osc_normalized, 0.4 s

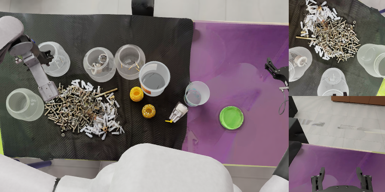R 474 -316 217, 80 23 -56, 27 -96 0, 70. L 327 418 203, 0 0 -100, -63 77 0, 15. Camera 108 55 1270, 17 3 -99, 18 -98 0

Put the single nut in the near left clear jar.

[0.000, 0.000, 0.000, 0.000, 0.000, 0.000, -1.00, -0.227, -0.074, -0.310, 0.015, 0.029, 0.040, 0.54]
